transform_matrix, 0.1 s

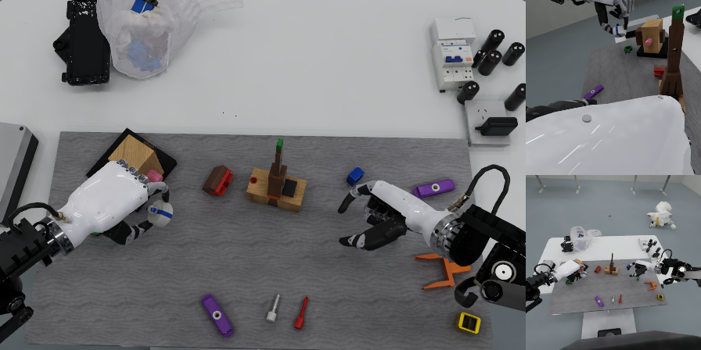R 369 -111 212, -7 93 -37, 96 -4 -28, 45, tips -56 108 187, -62 175 204, -63 120 151, -83 124 141, -103 129 132. L 392 174 184, -1 -58 -81, 76 -53 37, 37, tips 36 109 188, 38 182 198, 43 127 147, 64 131 139, 85 135 132. Camera 150 3 977, 36 1 -93, 2 -100 0
right matrix: 0.271 0.960 -0.069 0.369 0.374 -0.039 0.927 -0.111 0.887 -0.277 -0.369 0.212; gripper: 0.045; thumb: -0.056 0.108 0.187; index: -0.062 0.175 0.204; middle: -0.063 0.120 0.151; ring: -0.083 0.124 0.141; little: -0.103 0.129 0.132
left matrix: 0.646 0.763 -0.012 0.392 0.616 -0.531 -0.582 0.174 -0.450 0.369 -0.813 0.184; gripper: 0.037; thumb: 0.036 0.109 0.188; index: 0.038 0.182 0.198; middle: 0.043 0.127 0.147; ring: 0.064 0.131 0.139; little: 0.085 0.135 0.132

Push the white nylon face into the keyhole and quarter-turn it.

right matrix: 0.339 0.937 -0.085 0.366 0.313 -0.027 0.949 -0.097 0.887 -0.349 -0.303 0.214; gripper: 0.050
left matrix: 0.697 0.716 -0.044 0.381 0.530 -0.555 -0.642 0.138 -0.484 0.424 -0.766 0.189; gripper: 0.000
